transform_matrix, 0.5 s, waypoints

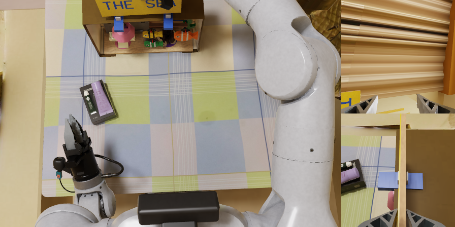R 559 56 350, 0 64 -77, 100 0 0, 5. L 270 246 284, 85 14 51, -52 7 85, 29. Camera 91 11 1116, 22 -1 -98, -5 -100 0
right matrix: -0.004 1.000 -0.002 0.559 0.767 0.004 0.641 0.056 0.641 0.001 -0.767 0.350; gripper: 0.005
left matrix: -0.079 -0.521 0.850 0.270 0.988 0.075 0.138 0.246 -0.135 0.850 0.508 0.284; gripper: 0.029

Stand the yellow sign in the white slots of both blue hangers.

right matrix: -0.002 1.000 0.000 0.560 0.766 0.001 0.642 0.055 0.642 0.001 -0.766 0.343; gripper: 0.000
left matrix: -0.078 -0.522 0.849 0.270 0.988 0.075 0.137 0.247 -0.135 0.850 0.509 0.285; gripper: 0.030
